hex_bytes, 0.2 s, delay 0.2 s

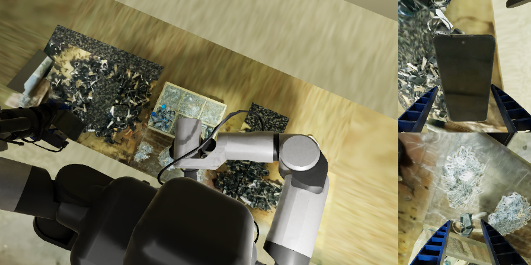R -31 1003 100, -1 100 0, -100 -1 -8, 50. L -478 990 219, 20 94 29, -56 35 -75, 89. Camera 1020, 0 99 17, 100 0 0

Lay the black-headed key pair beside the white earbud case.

7FC7FD800800800800869806800803800800800214
